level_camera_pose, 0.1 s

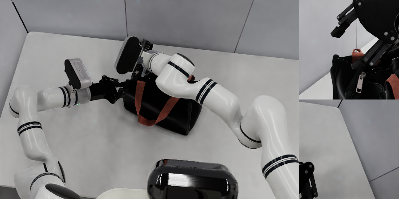R -35 990 622, -30 74 60, 39 -48 79, 60. L -82 1057 546, 76 50 41, 47 1 -88, 12. Camera 1224, 0 90 43, 100 0 0
R491748405470574560539452579060 L480764386576550541547501412012

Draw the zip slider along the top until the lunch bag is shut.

R490748405470574560539452579060 L480765385577550540546501411010
